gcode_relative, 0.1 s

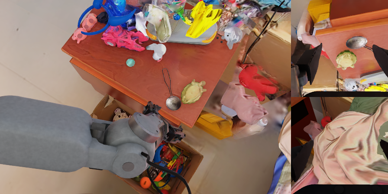R 542 -575 719, 71 38 -59, 48 -87 2, 92. L 514 -57 559, 45 -18 -87, 37 93 0, 73. Camera 366 -47 1254, 24 11 -96, 40 -92 0

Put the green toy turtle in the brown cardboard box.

T2 G91 G1 X16.0 Y-5.3 Z0.1 A0.0 B0.2 C0.0 S73.7
